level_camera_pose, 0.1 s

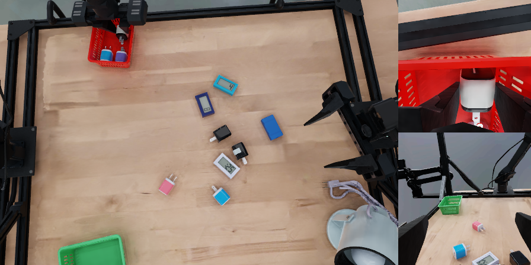R 220 502 88, -94 -2 -33, -33 8 94, 80. L -215 688 435, 13 99 -4, 99 -13 -7, 29. Camera 722, 0 98 21, 100 0 0
R555626272406498467467508594080 L446672359513599496599487493029

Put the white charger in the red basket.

L446672359513599496599487493044
